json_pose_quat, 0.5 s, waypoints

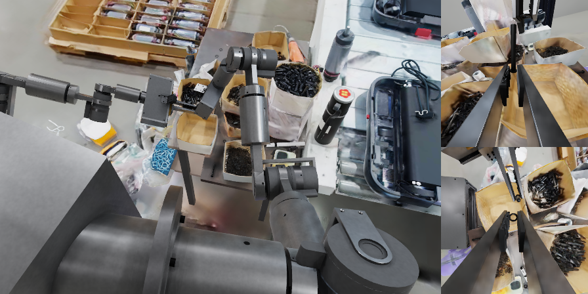R 520 -20 181, 8 36 -93, 100 1 9, 10. L 529 34 127, 37 -86 -35, -93 -31 -22, 9. Camera -103 -368 1079, 48 22 -85, 42 -91 -1
{"right": {"position": [0.520, -0.020, 0.181], "rotation": [0.096, -0.684, -0.706, -0.159], "gripper": 0.010}, "left": {"position": [0.529, 0.034, 0.127], "rotation": [0.255, 0.628, -0.530, 0.509], "gripper": 0.009}}

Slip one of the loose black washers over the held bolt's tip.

{"right": {"position": [0.527, 0.002, 0.191], "rotation": [0.118, -0.696, -0.685, -0.180], "gripper": 0.005}, "left": {"rotation": [0.255, 0.627, -0.531, 0.510], "gripper": 0.005}}
